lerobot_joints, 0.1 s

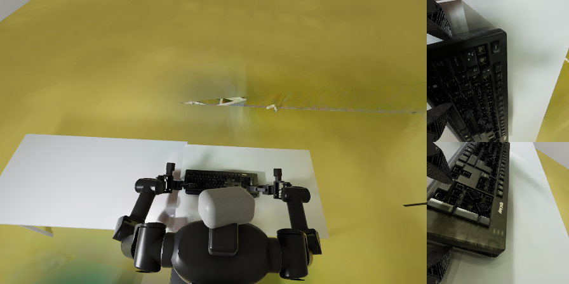R joints -14 -27 6 -80 -29 57 42, 463 -208 33, 35 67 -65, 33 -74 -58, 92. L joints -14 32 -15 -83 48 56 -24, 465 160 33, 36 -66 -66, -33 -75 57, 92. Camera -111 40 1378, 56 0 -83, 4 -100 3
{"right_j1.pos": -13.7, "right_j2.pos": -27.3, "right_j3.pos": 6.4, "right_j4.pos": -80.4, "right_j5.pos": -29.5, "right_j6.pos": 57.3, "right_j7.pos": 41.5, "right_grip.pos": 100, "left_j1.pos": -14.2, "left_j2.pos": 31.8, "left_j3.pos": -15.5, "left_j4.pos": -83.3, "left_j5.pos": 48.1, "left_j6.pos": 55.7, "left_j7.pos": -23.7, "left_grip.pos": 100}

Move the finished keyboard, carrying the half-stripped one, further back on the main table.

{"right_j1.pos": -14.4, "right_j2.pos": -27.7, "right_j3.pos": 7.3, "right_j4.pos": -78.8, "right_j5.pos": -29.2, "right_j6.pos": 55.5, "right_j7.pos": 43.4, "right_grip.pos": 100, "left_j1.pos": -14.7, "left_j2.pos": 32.0, "left_j3.pos": -16.1, "left_j4.pos": -81.7, "left_j5.pos": 47.7, "left_j6.pos": 54.0, "left_j7.pos": -26.4, "left_grip.pos": 100}
